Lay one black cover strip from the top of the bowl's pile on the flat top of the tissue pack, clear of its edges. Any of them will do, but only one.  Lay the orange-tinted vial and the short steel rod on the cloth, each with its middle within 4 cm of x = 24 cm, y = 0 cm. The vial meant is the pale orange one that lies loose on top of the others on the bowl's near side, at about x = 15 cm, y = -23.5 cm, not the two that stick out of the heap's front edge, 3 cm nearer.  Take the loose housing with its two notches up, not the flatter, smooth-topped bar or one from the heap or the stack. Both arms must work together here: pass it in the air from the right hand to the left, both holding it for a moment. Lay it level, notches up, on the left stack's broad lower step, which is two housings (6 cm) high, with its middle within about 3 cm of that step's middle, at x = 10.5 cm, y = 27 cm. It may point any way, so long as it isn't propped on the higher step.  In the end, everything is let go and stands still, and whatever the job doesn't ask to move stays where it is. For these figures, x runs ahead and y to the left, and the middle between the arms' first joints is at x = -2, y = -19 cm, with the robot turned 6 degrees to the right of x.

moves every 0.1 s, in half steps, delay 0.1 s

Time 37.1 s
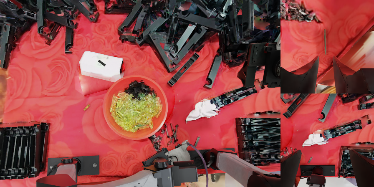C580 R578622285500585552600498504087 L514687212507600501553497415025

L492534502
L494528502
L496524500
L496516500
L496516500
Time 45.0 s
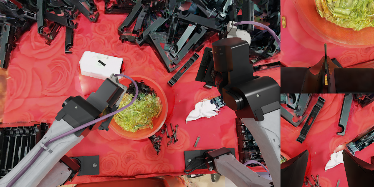C580 R555646294518577561597497474061 L469666256507599507590497456003

R479552515508534495492 L448524523492496505498
R471554518512534495492 L444532531492494503498
R461566518512536495495 L433540542492490503498
R477548511508530495500 L454538523490496505498
R481548513512532495492 L469562508488498505498
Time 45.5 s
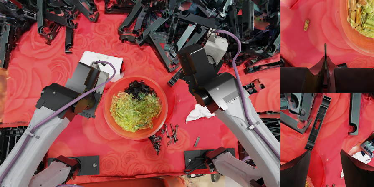C580 R547657298529574560591497460053 L458667265506599510594498465003

R477550517516532495492 L478582503490494503498
R467566516516534493500 L470600500486488503498
R481552509512528495500 L477576491484492505498
R491548509514528495500 L483568485486494503498
R497542510516526495500 L491566487490494501498
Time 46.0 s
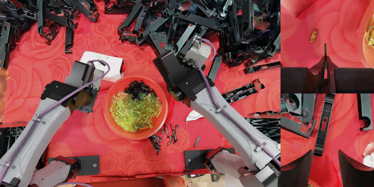C580 R540668301540571558584498446046 L453679269505599509595498470003

R496550508512524493500 L489570485488494503498
R496548504510520493500 L489566481486494503498
R500532504510516495500 L491552479486494503498
R502526502510514495500 L491542479488496503498
R504524500510512495500 L493538480490496503498
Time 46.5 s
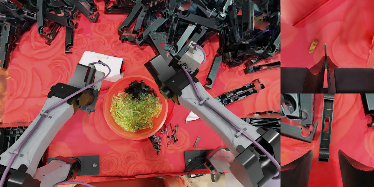C580 R538676302547568557577500437046 L453687270505599509596498472003

R504526498508510495500 L493538480490496503498
R504526498506510492500 L493538480488496503498
R506524500506510492500 L493538480488498503498
R504524500506508492500 L493538480488498503498
R504520500506508492500 L493536480488498503498
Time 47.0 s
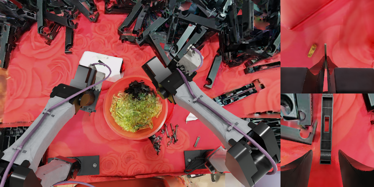C580 R538680303550566556574502433046 L453690270505599510596498473003

R504514498506506492500 L491532479488498503498
R506510498504504492500 L491528477490498503498
R506506498504502494500 L493526480490498503498
R508506497502502492500 L493524480490498503498
R508506497502502492500 L493522482490498501498
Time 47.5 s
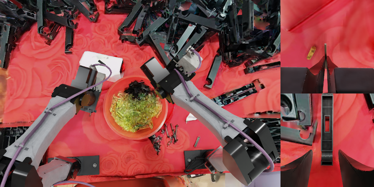C580 R537681303551566556572503431046 L453692270505599509596498473003

R508506497502502492500 L493522482490498501498
R508506497502502492500 L493522482490498503498
R508506497502502492500 L495522480490498503498
R508506497502502492500 L493522480490498503498
R508506497502502492500 L495522482490498501498
R508506497502502492500 L493522480490498501498
R506506496502500492500 L495522480490498503498
R504504498 L495522480490498503498
L495522482490498501498
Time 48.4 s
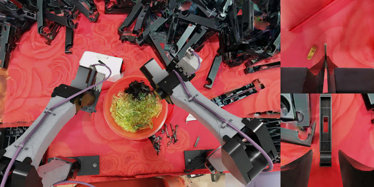C580 R538682303553564556572502430046 L453692270505599509596498473003

L495522482490498501498
L495522480490498503498
L495522482490498503498
L495522482490498501498
L495522482490498501498
L495522482490498501498
L495522482490498503498
L495522482490498503498
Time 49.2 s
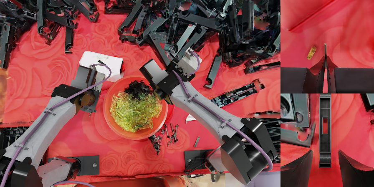C580 R538682303553563557572501431046 L453692270505600509596498473003

L495518482492498502498
L495514484494498502498
L495514486494498502498
L497512488494498502498
L497512490
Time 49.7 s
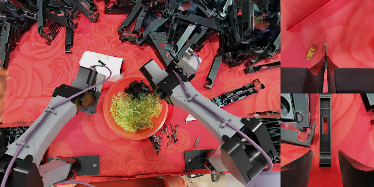C580 R538682303553563557572501431046 L452693269504600507596498473003

L497512490
L497512490
L497512490
L497512490
L497510490
L497508492
L498504496
L498504496
L498502496
L498502496
hold
L498502498
L498502498
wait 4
R500518500 L500502498500500500515
R498536500 L500502498500500500515
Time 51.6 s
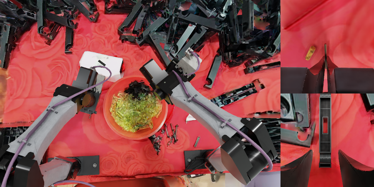C580 R538682303553563557572502431046 L452694268504600505597498474004

R500550498 L500474502502500500511
R500552496 L500444506504500498500
R500544498 L481428523506488498506
R502538498 L465416550512474495506
R502524498 L469434550514476495500
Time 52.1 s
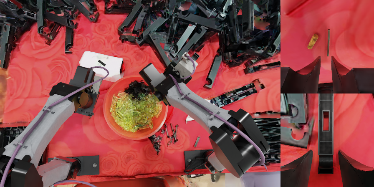C580 R538692303553563557572502431046 L449690266502600500598498478020

R502512498 L463440544510472497507
L455438539506468498507
L461446540508472498500
L457450541506470498507
L450450537500466498507
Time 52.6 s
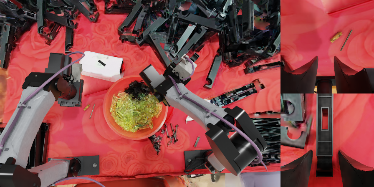C580 R538694303553563557572501431046 L439680273503600502600497500029

L458456535502470498500
L455454539504470498507
L452448537502466500507
L458456535504470500500
L460458536504472500507
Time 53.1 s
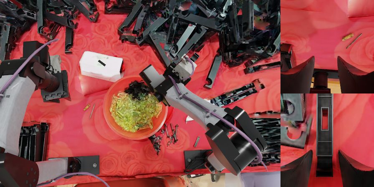C580 R538694303553563557572501431046 L428672278503600500597497523040

L462460528502474500507
L460462530502474500500
L468464528504478502500
L474468524504482502505
L479472521504486502505
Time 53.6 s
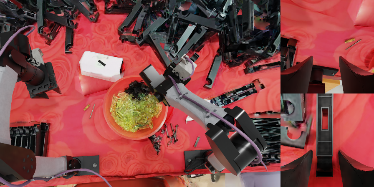C580 R538694303553563557572501431046 L420667282504600498592497540048

L479476519504488502500
L481478517504490502500
L483478515504490502500
L483478515502490502500
L483478515502490502500
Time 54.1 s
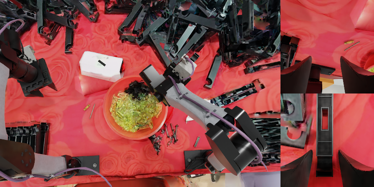C580 R538694303553563557572501431046 L417664284504600498588497547051

L487482515504494502500
L491484511
L495484510
L495486510
L495486510
L495486510
L495486510
L495486510
L496488508
L496488508
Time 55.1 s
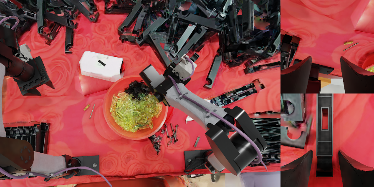C580 R538694303553563557572501431046 L415663285504600498587497549051

L498490506
L498490506
L498490506
L498490506
L498492506
L498492506
L498494504
L498494504
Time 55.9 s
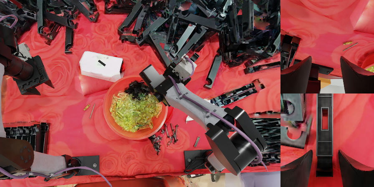C580 R538694303553563557572501431046 L415662286504600499587497550051

L498494504
L500496502
hold
hold
R500500500500502502460
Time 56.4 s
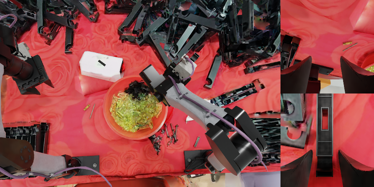C580 R538694303553563557572501431046 L415662286504600500587497550051

R500500500500502502460
R500500500500502500474
R500500500498500500474
R500498500498500500474
R500470500
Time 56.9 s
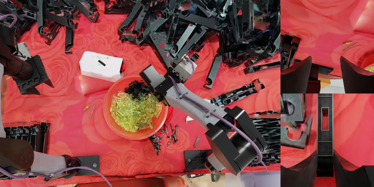C580 R538694303554563557572502430026 L415662286504600500587497550051

R500440500
R496412506
R489394511507500508490
R489382513509500511490
R491406509509500509490
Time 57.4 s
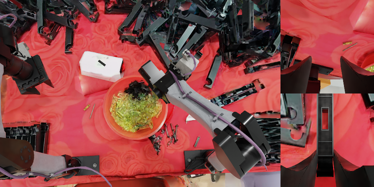C580 R539684302556563554572496430026 L415662286503600500587497550051

R488410505507500508490
R486408499506500506490
R480400501507500508490
R458412493509484511490
R445426485509470511490
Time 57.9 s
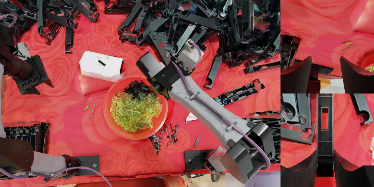C580 R537669302555563554572496430026 L415662286503600500587497550051

R436448472506456506490
R432464468502448502490
R438482458496444496490
R443496452493442492490
R443498452493442492490
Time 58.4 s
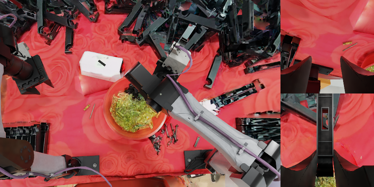C580 R521662299534562571588506452026 L415662286503600500587497550051

R443496452493440490490
R443496454495440490490
R443496454495440490490
R443498454495440490490
R441496454495438492490
